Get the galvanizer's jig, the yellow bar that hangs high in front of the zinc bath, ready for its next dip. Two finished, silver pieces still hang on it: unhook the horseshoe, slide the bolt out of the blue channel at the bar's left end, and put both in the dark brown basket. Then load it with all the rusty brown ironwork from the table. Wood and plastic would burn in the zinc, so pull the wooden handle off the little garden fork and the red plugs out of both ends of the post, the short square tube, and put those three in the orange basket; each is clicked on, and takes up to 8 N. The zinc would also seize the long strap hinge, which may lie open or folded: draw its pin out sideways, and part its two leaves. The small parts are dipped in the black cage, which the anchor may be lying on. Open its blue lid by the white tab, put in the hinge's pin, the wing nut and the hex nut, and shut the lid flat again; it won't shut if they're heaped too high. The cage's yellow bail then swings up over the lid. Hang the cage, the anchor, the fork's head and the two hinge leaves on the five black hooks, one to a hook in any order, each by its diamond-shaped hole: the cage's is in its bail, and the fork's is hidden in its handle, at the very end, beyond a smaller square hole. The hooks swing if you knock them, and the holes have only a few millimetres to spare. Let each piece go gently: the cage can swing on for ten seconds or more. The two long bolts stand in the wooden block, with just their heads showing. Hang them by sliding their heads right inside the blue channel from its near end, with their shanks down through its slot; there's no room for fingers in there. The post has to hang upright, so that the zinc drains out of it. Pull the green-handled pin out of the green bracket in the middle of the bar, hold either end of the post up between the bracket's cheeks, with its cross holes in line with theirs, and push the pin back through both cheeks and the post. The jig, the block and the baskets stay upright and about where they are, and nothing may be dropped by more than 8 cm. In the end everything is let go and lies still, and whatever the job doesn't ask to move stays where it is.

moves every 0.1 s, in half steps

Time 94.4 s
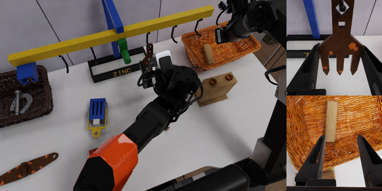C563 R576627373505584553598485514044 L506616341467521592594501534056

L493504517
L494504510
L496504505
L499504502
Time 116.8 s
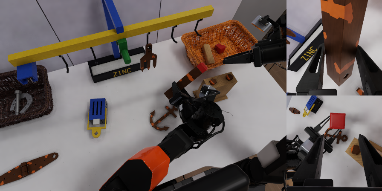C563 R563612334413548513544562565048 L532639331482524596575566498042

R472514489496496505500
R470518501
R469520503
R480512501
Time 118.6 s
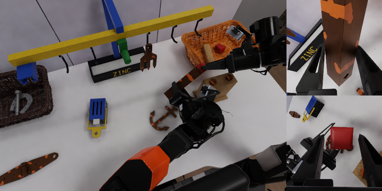C563 R549621335413548512545565562048 L533639331482524596575566498042

R487508499
R489506500
R494504500500500500460
R498502499500500500460
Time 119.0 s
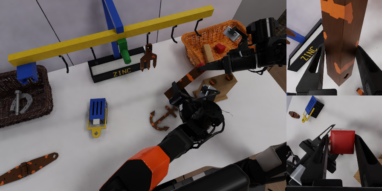C563 R547621335413548512544565562033 L533639331482524596575566498042

R500500500500500500465
R500500500500500500472
R500500500500500500471
R500500500500500500471
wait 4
R501496503 L495508502499498502490
R503494503503500499490 L490516503497498503490
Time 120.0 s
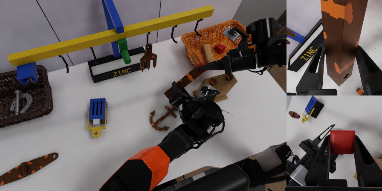C563 R547621335413548512545565562030 L533639331482524596575566498042

R504492506504502500490 L488522504496496505490
R503490508 L486528503495496507490
R504490506 L487526501495496507490
R504488506506502502490 L484526502495496509490
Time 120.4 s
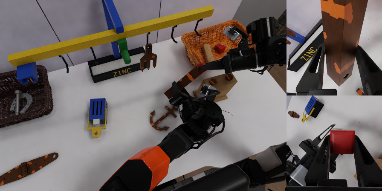C563 R547621335413549512545564562030 L533639331482523596575566498042

R505488508506502502490 L481530504495496509490
R505490508506502502490 L481530504495496509490
R507488509506502500490 L479532505493496508490
R510486513506502500490 L477534504492494510490
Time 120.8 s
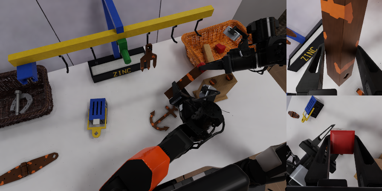C563 R547621335414549512545564562030 L533639331482523596575566498042

R510484513506504502490 L477536504492494510490
R510486513506504502490 L475538503492494510490
R512486513506504502490 L475538503492494510490
R512486513506504502490 L475538503492494510490
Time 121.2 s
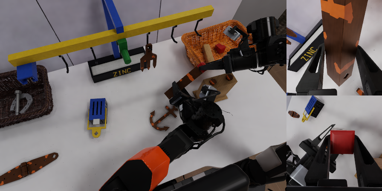C563 R547621335414549512545564562030 L533639331482523596575566498042

R510486513506504502490 L475538503492494510490
R509486514506504500490 L474538505492494510490
R509486514508504501490 L474538505492494510490
R509486514508504501490 L474540505492494510490
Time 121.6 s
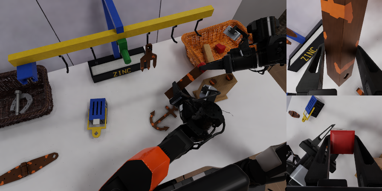C563 R547621335414549512545564562030 L533639330483523596575566498042

R509486514507502503490 L474540505492494510490
R509486514507502503490 L474538505492494510490
R505496508504502501490 L486520503496496505490
R499506504500502500490 L497500503499498502490
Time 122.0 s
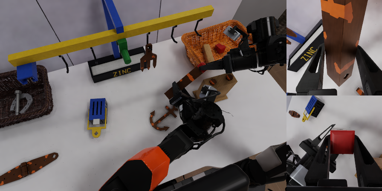C563 R547621335413549512545565562030 L533639330483523596575566498042

R500504504 L497502503
R499502502 L499500502500500500490
R499504497500500500490 L503496499
R501498503506502496490 L496510500
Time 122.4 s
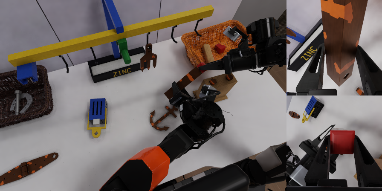C563 R547621335413548512545565562030 L533639331482523596575566498042

R504492506513506490490 L488520504496498505490
R505488508511508500490 L485526505495496509490
R506486511509508510490 L483530504492496510490
R506488511508506514490 L483534504492496510490
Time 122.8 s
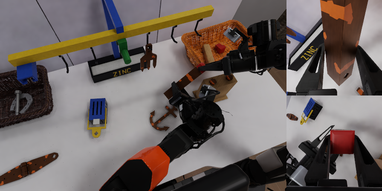C563 R547621335413547516546563562030 L532640331481524595575566498042

R508486512501498509490 L483532504494496510490
R510484513495490507490 L481534505495496509490
R508488512495490496490 L481534505493496508490
R506492513499496487490 L478538507493496508490
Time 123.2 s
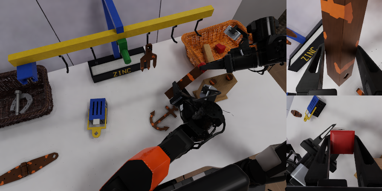C563 R548621335413547510543566562030 L533639331482523596575566498042

R504490512511506489490 L476538506492494510490
R504488512519514495490 L476538506491494512490
R507488509519514507490 L477538504491494512490
R508484507512510518490 L480534503491496512490
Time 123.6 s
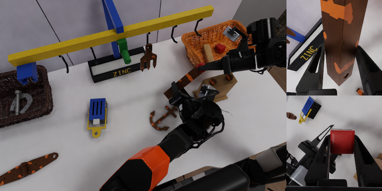C563 R547622335414549516547563562030 L532640331481524595575566498042

R512480509507502509490 L480532503495496509490
R513476511503494499490 L480530503495496507490
R512476513 L480530503495496507490
R511480517 L476534506493496508490
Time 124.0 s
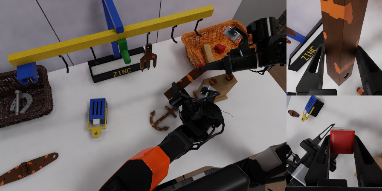C563 R548621334414549511545564562030 L532640330482523596575566498042

R511484517507504503490 L476534506493494508490
R511480517510504502490 L478532507493494508490
R511480517510504502490 L478534507493494508490
R511480517509504504490 L478532507493494508490
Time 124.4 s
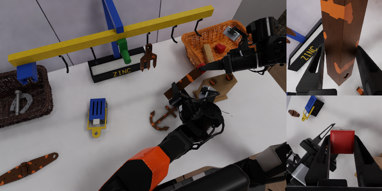C563 R548621334414549511545565562030 L532640330482523596575566498042

R511482517509506504490 L476534506493494508490
R511480517510504502490 L478534507495494509490
R511480515510504502490 L478532507495494509490
R511480515510504502490 L478532507495494509490
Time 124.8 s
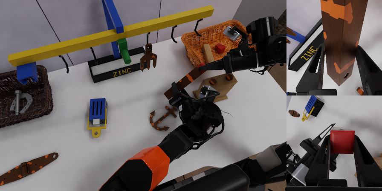C563 R548621335414549511545565562030 L532640330482523596575566498042

R511482515510504502490 L478534507493494508490
R505492510506504502490 L490512505497498503490
R499502504502502501490 L503490503501500498490
R497504501 L506486502501500496490
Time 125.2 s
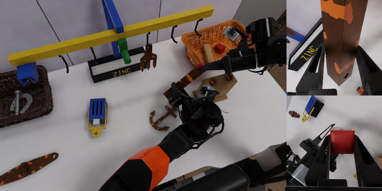C563 R547622335413549512545565562030 L532640331481524595574567498042

R497502497500500500490 L509480499502502494490
R501492503510504491490 L502496501501500498490
R505484508521508485490 L494510504499498502490
R507474509519512507490 L487522506497496503490
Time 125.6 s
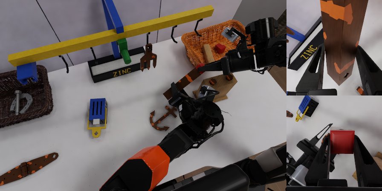C563 R547622335416552516549560563030 L532641331481524595574567498042

R510470513514514531490 L481530505495496509490
R515476512499498525490 L481538504492496510490
R510482506485480511490 L488538504493498508490
R501492509485482488490 L499522502
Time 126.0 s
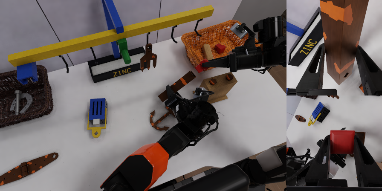C563 R549617335410542512540565565030 L528649332476528593569573496042

R502514516491492469490 L506500502
R500508511511508476490 L508480501505502493490
R497496507527520491490 L508478501505502493490
R501490496520518514490 L508478501505502493490
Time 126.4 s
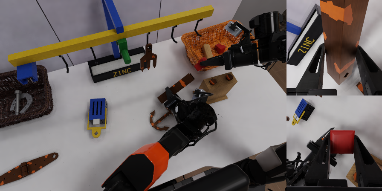C563 R549619339417552521552556564030 L527651332475528593568573496042

R500480489510508534490 L508478501505502493490
R505490493498496516490 L504484500504502495490
R511500500490488492490 L501492498
R506496507490490492490
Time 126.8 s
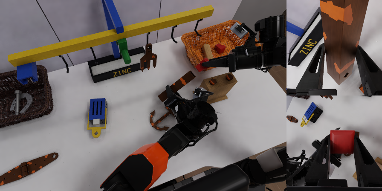C563 R549616336413546518545560566030 L527648332476527593570572498042

R504502512493498497490
R504508506
R502502505
R503500503
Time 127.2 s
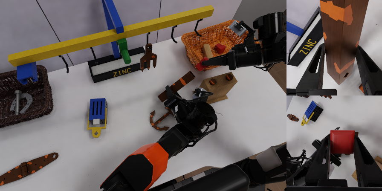C563 R549617337413547516545561565030 L527648332476527593570572497042

R503502503
R503502503
hold
hold
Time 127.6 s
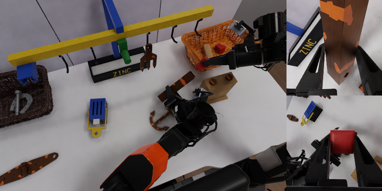C563 R549617337413547517546561565030 L528648332476527593570572497042

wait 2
R524504520502506484490 L473492492503506486490
R546510542507512466490 L447484486504514474490
R570512564508520452490 L407466479506518462490
R581516574507522443490 L386442479511520450490
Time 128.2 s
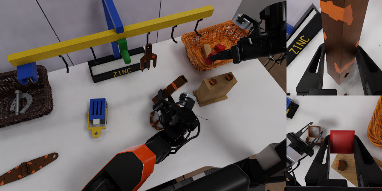C563 R560619346431567527566543562030 L519649328495529596581557487042

R587518579508524441490 L375430479512520447490
R585520580508522441490 L372432480512520447490
R583522579506522440490 L386442496513518451490
R583522579508522441490 L397452511510518457490
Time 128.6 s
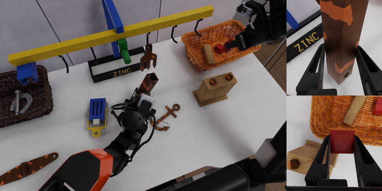C563 R579621361471586542587504550030 L500640326521521596593527474042

R581526579508522441490 L418466535510516463490
R579528578506522440490 L428474552509512467490
R572528575505520442490 L443480559506512472490
R568532574507518445490 L452484563505510476490
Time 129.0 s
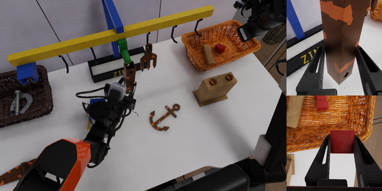C563 R595623374512586549588468535030 L490635332535511593593509464042

R550534558504514457490 L472480545504504484490
R533534547503510469490 L488476525502498490490
R514550536501506481490 L505470510498500493490
R505568532502502490490 L511462504
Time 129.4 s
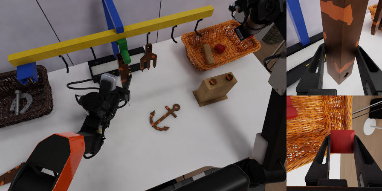C563 R604631384537578550580446526030 L487631338537508593593501463042

R495594528 L510466502
R492606527 L509478499
R491594518 L504492500
R492582510
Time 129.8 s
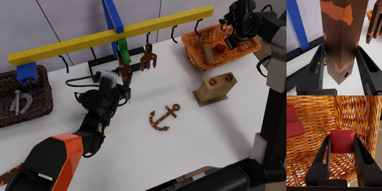C563 R604648389538578549579445526030 L487627338537506593593501463042

R494546504497500501516
R493516502498500499516
R493500502500498500514
R493498502
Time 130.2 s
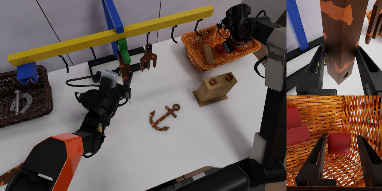C563 R604652389538579548579445527044 L488627338537506593593501463042

R494498500
R496498500
R496498500
hold
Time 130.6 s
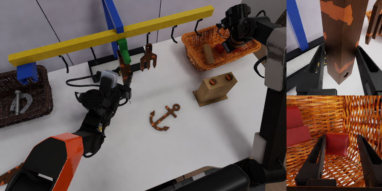C563 R604652389538579549579445527044 L488627338537506593593501463042

hold
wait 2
R501468492
R502438484
R500398478
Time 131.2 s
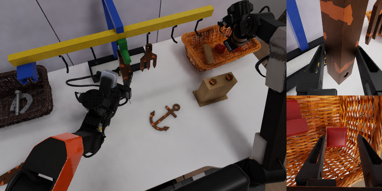C563 R604646387538579547579445528044 L488627338537506593593501463042

R499378474
R488392470507502509500
R474416466507502516500
R453446456507504526500
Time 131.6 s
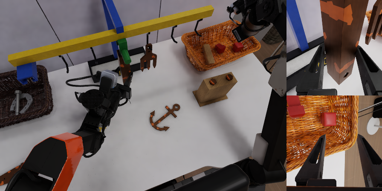C563 R602629381535580549582449526044 L488627338537506593593501463042

R438462450508504533500
R420466435510504540500
R411458427513506548500
R402452421515506551500
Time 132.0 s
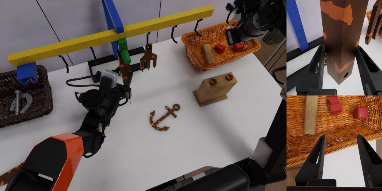C563 R584625369510585552596478518044 L488627338537506593593501463042

R405448420516506551500
R405450420516506551500
R407452419516506551500
R405454418516504551500
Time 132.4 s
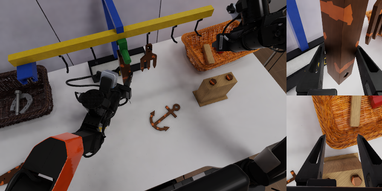C563 R564618355484579560599512511044 L488627338537506593593501463042

R403454417515504551500
R403454419514504553500
R402456421516506553500
R403460424514508553500
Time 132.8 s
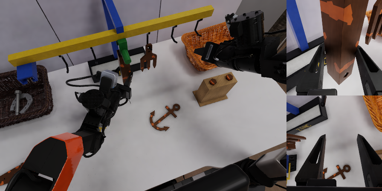C563 R544611341461563567588547507044 L488627338537506593593501463042

R400460425514506553500
R399462429511508554500
R397468428509508553500
R395470429509508553496
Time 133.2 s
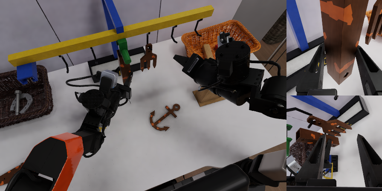C563 R524603328448539576565576505044 L488627338537506593593501463042

R394474431508508552500
R392478435506508552500
R388486435507508548500
R399494446506506539500
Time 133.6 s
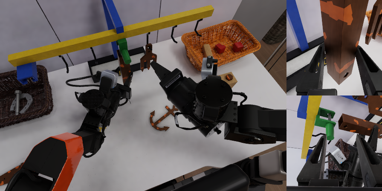C563 R506594316444513582532595507041 L488627338537506593593501463042

R412504457503504531500
R437512491503502514500
R456514513
R473512530502502494500
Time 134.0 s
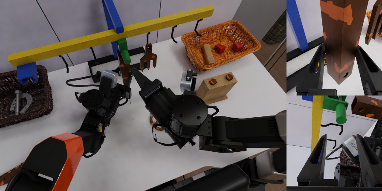C563 R495595313443506582522597508041 L488627338537506593593501463042

R481508538502502494500
R488506525
R495508513
R498506506
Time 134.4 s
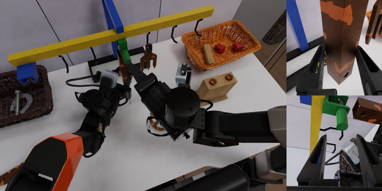C563 R493595316444506582523597509041 L488627338537506593593501463042

R500504506
R500504506
R500504504
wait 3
R492502516
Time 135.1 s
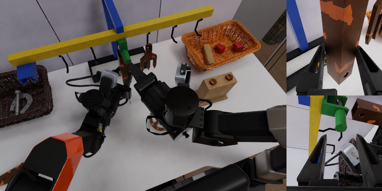C563 R493595317444506583523597509041 L488627338537506593593501463042

R487502529
R487502529
R489504524
R490502520
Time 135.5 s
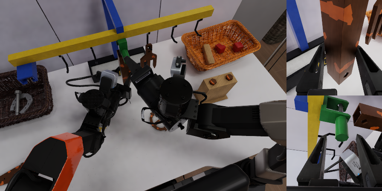C563 R491595322444506583523597509041 L488627338537506593593501463042

R492502521
R492502516
R492502514
R493502512
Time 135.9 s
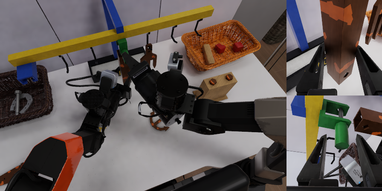C563 R489595325444506583523597509041 L488627338537506593593501463042

R494500515
R496500511
R498500506503500499460
R499502502503500499460
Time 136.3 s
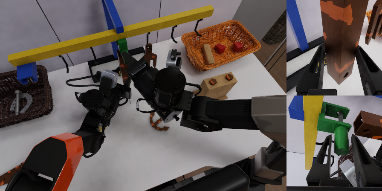C563 R489595327444506583524597509023 L488627338537506593593501463042

R500500500500500500473
R500500500499500502482
R500500500499500502482
R500500500500500500482
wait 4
R505500487
R510500474
